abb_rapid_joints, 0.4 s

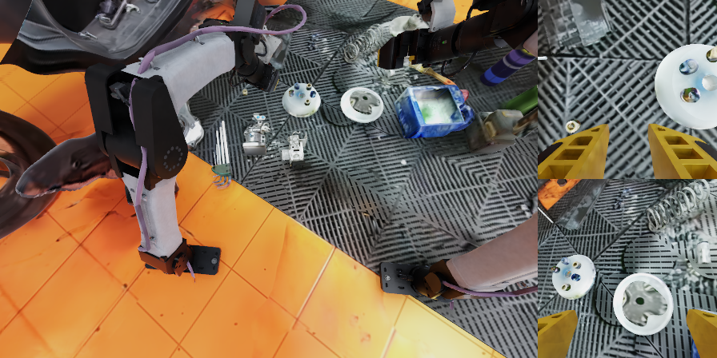R joints 6 115 106 -43 -17 -4, 517 -208 191, 55 35 -76, 33 -93 -19, 93. L joints -18 130 110 -39 5 8, 532 127 91, 47 -24 -85, -45 -89 0, 34. Camera 73 59 560, 29 6 -95, 8 -100 -4
T_ROB_R: MoveAbsJ [6.0,115.2,105.7,-42.9,-16.6,-3.9], vmax, fine, tool0;
T_ROB_R: g_MoveTo 93.2;
T_ROB_L: MoveAbsJ [-17.5,129.8,109.8,-38.9,4.9,7.5], vmax, fine, tool0;
T_ROB_L: g_MoveTo 33.7;

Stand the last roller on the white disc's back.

T_ROB_R: g_MoveTo 93.4;
T_ROB_L: MoveAbsJ [-7.5,131.3,104.2,-31.7,12.1,18.9], vmax, fine, tool0;
T_ROB_L: g_MoveTo 36.7;
